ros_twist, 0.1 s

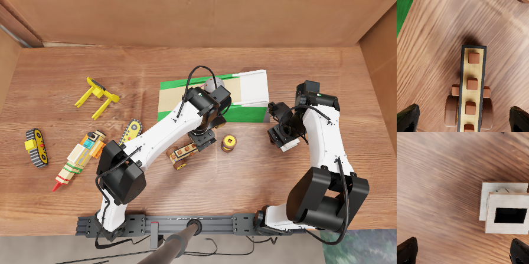R 284 -324 114, -1 0 -100, 46 -89 0, 70. L 288 -27 117, -1 7 -100, -83 -55 -3, 72. Camera 53 -33 850, 33 0 -95, -1 -100 0

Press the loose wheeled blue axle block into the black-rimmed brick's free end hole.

right_twist: {linear: {x: -0.002, y: -0.002, z: -0.009}, angular: {x: 0.00, y: 0.00, z: 0.00}}
right_gripper: {position: 0.071}
left_twist: {linear: {x: -0.011, y: -0.002, z: -0.022}, angular: {x: 0.04, y: 0.03, z: -0.03}}
left_gripper: {position: 0.072}
